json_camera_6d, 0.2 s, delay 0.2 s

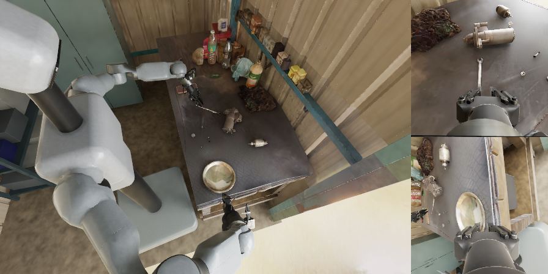R 94 305 929, -11 -21 97, 11 97 22, 20. L -28 -230 1269, 52 65 55, -43 76 -49, 26. Camera 995, 0 -54 -84
{"right": {"position": [0.094, 0.305, 0.929], "rotation": [0.988, -0.131, 0.082, 0.110, 0.968, 0.224], "gripper": 0.020}, "left": {"position": [-0.028, -0.230, 1.269], "rotation": [0.739, -0.012, -0.674, -0.433, 0.758, -0.488], "gripper": 0.026}}

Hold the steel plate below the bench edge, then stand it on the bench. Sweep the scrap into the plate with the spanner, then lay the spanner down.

{"right": {"position": [0.094, 0.306, 0.930], "rotation": [0.988, -0.129, 0.083, 0.108, 0.970, 0.220], "gripper": 0.019}, "left": {"position": [-0.016, -0.232, 1.278], "rotation": [0.740, -0.006, -0.673, -0.441, 0.751, -0.492], "gripper": 0.021}}
